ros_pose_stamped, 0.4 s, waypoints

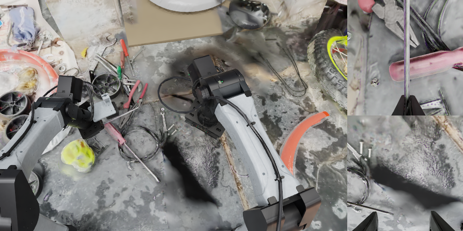R 303 -133 207, 6 6 -100, -51 -85 -8, 46. L 362 193 87, 21 -23 -95, -87 -48 -7, 4. Camera 51 -50 859, 40 0 -91, -1 -100 0
right_pose: {position: {x: 0.3035, y: -0.1326, z: 0.2071}, orientation: {x: -0.963, y: 0.267, z: -0.019, w: 0.035}}
right_gripper: {position: 0.0459}
left_pose: {position: {x: 0.3619, y: 0.1926, z: 0.0871}, orientation: {x: 0.848, y: -0.505, z: 0.153, w: 0.047}}
left_gripper: {position: 0.0042}

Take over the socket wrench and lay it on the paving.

right_pose: {position: {x: 0.3202, y: -0.0575, z: 0.1714}, orientation: {x: -0.907, y: 0.408, z: 0.076, w: 0.067}}
right_gripper: {position: 0.0462}
left_pose: {position: {x: 0.3000, y: 0.1354, z: 0.0998}, orientation: {x: 0.858, y: -0.487, z: 0.150, w: 0.066}}
left_gripper: {position: 0.0000}
